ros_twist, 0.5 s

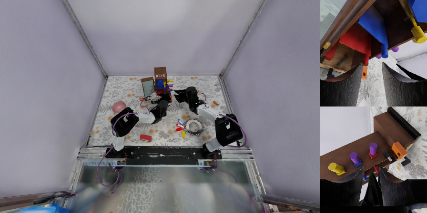R 413 -99 173, 82 35 -46, -49 -2 -87, 35. L 405 -20 162, 100 2 -5, 5 -67 74, 40. Camera -173 -1 957, 51 2 -86, 1 -100 -2

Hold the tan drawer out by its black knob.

right_twist: {linear: {x: 0.000, y: 0.000, z: 0.001}, angular: {x: 0.00, y: 0.00, z: -0.01}}
right_gripper: {position: 0.036}
left_twist: {linear: {x: -0.050, y: -0.006, z: 0.006}, angular: {x: -0.01, y: -0.01, z: -0.02}}
left_gripper: {position: 0.040}
